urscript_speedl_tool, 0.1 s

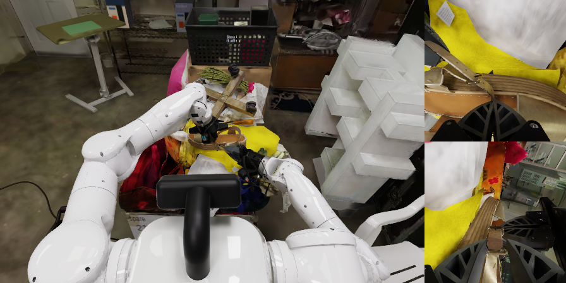R 67 708 701, -77 15 62, -30 -94 -15, 22. L 8 709 757, 24 93 29, -97 23 7, 2. Camera 1173, 0 69 72, 100 0 0

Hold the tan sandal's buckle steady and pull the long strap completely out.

speedl(in_tool([0.004, -0.002, 0.027, 0.00, 0.00, 0.00]), a=5) # right
rq_move(205) # right
speedl(in_tool([0.000, 0.000, 0.000, 0.00, 0.00, 0.00]), a=5) # left
rq_move(255) # left
